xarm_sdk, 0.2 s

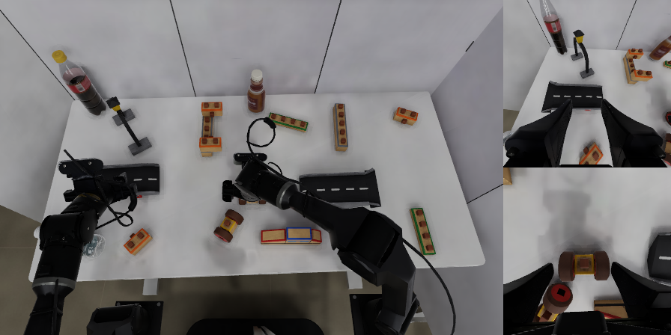R 306 6 42, 20 0 -98, -2 -100 -1, 99. L 299 332 183, 73 6 -69, 8 -100 0, 47. Camera 2 13 852, 43 -1 -90, -2 -100 0
right.set_servo_cartesian([305.8, 5.8, 41.6, -179.6, -11.7, -1.2])
right.set_gripper_position(845)
left.set_servo_cartesian([299.1, 331.5, 183.3, -179.9, -46.7, 4.8])
left.set_gripper_position(400)

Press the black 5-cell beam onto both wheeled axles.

right.set_servo_cartesian([308.4, 3.4, 28.7, -179.5, -11.3, -1.1])
right.set_gripper_position(850)
left.set_servo_cartesian([299.0, 331.5, 183.1, -179.9, -46.7, 4.7])
left.set_gripper_position(402)
